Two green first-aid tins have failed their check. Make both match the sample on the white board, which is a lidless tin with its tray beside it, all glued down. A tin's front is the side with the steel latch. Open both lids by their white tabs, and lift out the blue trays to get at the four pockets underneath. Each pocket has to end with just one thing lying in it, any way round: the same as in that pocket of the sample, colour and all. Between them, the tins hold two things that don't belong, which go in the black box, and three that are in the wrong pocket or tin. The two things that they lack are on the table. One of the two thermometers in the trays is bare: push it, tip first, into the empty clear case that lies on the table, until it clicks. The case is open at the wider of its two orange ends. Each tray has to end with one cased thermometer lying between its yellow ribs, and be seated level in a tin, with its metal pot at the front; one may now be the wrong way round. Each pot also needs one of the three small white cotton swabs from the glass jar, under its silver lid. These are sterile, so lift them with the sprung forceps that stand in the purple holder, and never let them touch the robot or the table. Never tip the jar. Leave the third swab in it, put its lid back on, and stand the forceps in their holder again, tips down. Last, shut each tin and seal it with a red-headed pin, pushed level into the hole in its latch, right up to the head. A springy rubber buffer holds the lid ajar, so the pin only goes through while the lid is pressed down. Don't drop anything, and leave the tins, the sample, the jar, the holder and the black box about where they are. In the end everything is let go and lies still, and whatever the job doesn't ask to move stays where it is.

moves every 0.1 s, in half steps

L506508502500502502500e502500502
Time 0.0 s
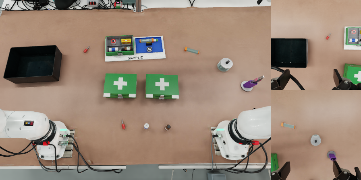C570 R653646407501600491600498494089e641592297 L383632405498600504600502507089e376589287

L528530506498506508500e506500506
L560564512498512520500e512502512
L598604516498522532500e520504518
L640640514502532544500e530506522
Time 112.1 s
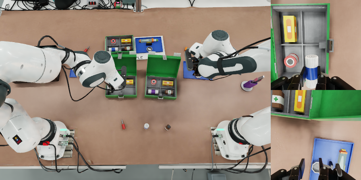C570 R592736365500600500494500600033e632590288 L463740341499600499501499400026e395592291

R560476518500490500500 L500512510
R534476506500492500500 L500510510
R518478498500494500500 L500508510
R508478494 L500506510
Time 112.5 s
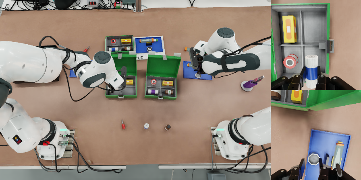C570 R599735368501600500492500600033e633590288 L463741341499600499501499400026e395593292

R506478492 L500504510
R504478492 L498504508
R504478492 L498504506
R504478492 L500502504
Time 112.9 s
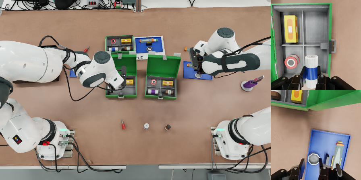C570 R599735368501600500492500600033e633590288 L463741342500600500501500400026e396593292

R504478492
R504480492
R504480494
R504486494
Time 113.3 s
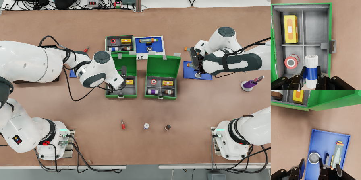C570 R599734368501600500491500600033e634590287 L463741342500600500501500400026e396593292

R504492494
R504498494
R504500494
R504500494
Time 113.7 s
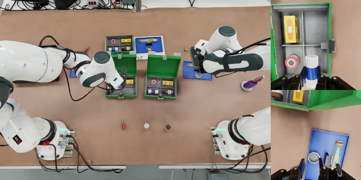C570 R599733368501600500491500600033e634590286 L463741342500600500500500400026e396593292

R504500494
R504500494 L500506498
R502500494 L498512498
R502500494 L498518496
R500498494 L496522494
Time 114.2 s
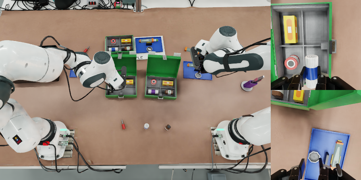C570 R600733368501600500490500600033e634590286 L463743342500600500500500400026e396593293

R498498494 L496518494
R496498494 L494518494
R496498496 L494518494
R496498496 L494518494
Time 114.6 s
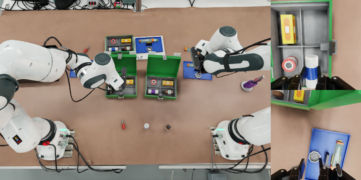C570 R600733368501600500490500600033e635590286 L463745342500600500500500400026e398594294

R496498496 L492520494
R496498496 L492518494
R496498496 L492518494
R498498496 L494518494
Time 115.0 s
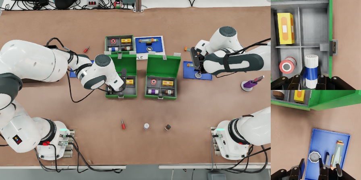C570 R599733368501600500490500599033e635589286 L463748342500600500499500400026e400595296

L494520496
L494520496
L494518496
L496518496
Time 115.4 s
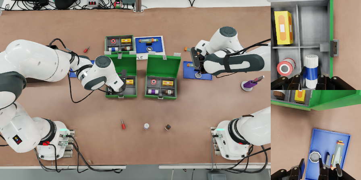C570 R599733367501600500490500599033e635589285 L463751342500600500499500400026e401596297

L496518496
L496518496
L498518496
L498518496
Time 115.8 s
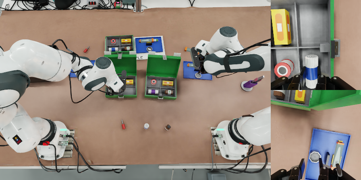C570 R600733367501600500490500599033e635589285 L462753342500600500498500400026e402597299

L498518496
L498516496
L500514496
L500514496
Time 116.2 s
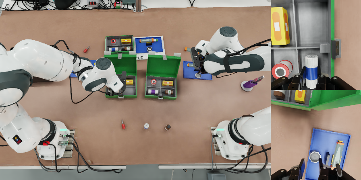C570 R600733367501600500490500599033e635589285 L462755342500600500498500400026e404598300

L500500500500500500490
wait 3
L500500500500500500514
L500500500500500500507
L500500498500500500507
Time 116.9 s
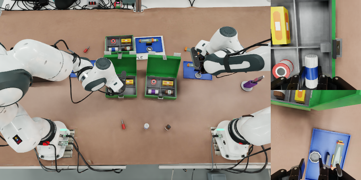C570 R600733367501600500490500599033e635589285 L462755342500600500498500400032e404598300

hold
L502500496
L502500496
L502500496
L502500496
hold
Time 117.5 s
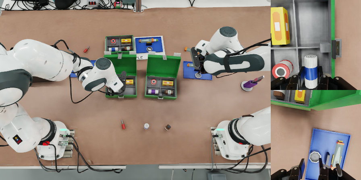C570 R600733367501600500490500599033e635589285 L462755342500600500498500400033e404598300

hold
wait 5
L500484500
L500466502
L500450504
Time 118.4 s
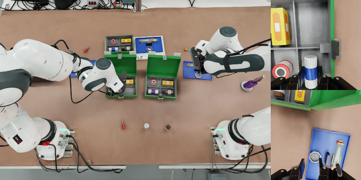C570 R599733367501600500490500599033e635589285 L462755342501600500498500400033e403598300

L498434504
L496414504
L496402502
L534402498496500500500
